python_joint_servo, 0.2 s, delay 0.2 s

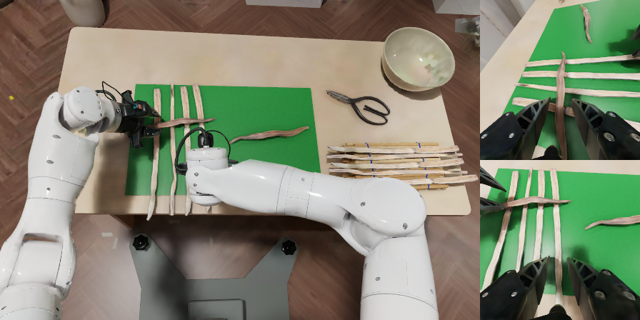R joints -19 -74 -9 -88 130 12 -68, 457 41 47, 42 5 -90, 13 -99 0, 30. L joints 54 -67 -74 -58 26 8 -70, 566 186 53, 33 -51 -79, -93 -29 -21, 35. Camera 150 11 890, 36 -7 -93, 3 -100 8
right.servo_j([-0.336, -1.286, -0.163, -1.544, 2.277, 0.207, -1.181])
right.gripper.move(0.030)
left.servo_j([0.941, -1.173, -1.287, -1.018, 0.455, 0.134, -1.220])
left.gripper.move(0.035)

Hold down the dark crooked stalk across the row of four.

right.gripper.move(0.031)
left.servo_j([0.926, -1.187, -1.272, -0.975, 0.456, 0.119, -1.194])
left.gripper.move(0.036)
